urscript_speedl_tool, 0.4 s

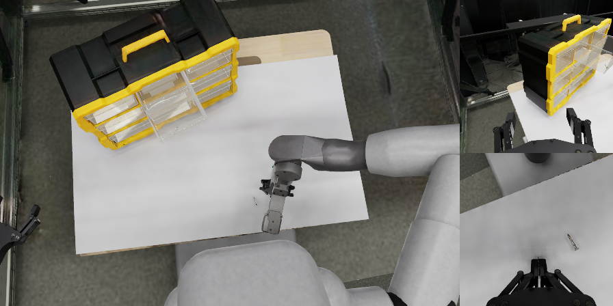R 120 1115 140, -4 98 -17, -98 0 20, 2. L -421 812 81, 25 26 93, 97 -1 -25, 72. Camera 1132, 0 97 22, 100 0 0

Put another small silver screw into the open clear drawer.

speedl(in_tool([0.000, 0.002, -0.093, 0.00, 0.00, 0.00]), a=5) # right
rq_move(255) # right
speedl(in_tool([0.000, 0.000, 0.000, 0.00, 0.00, 0.00]), a=5) # left
rq_move(0) # left
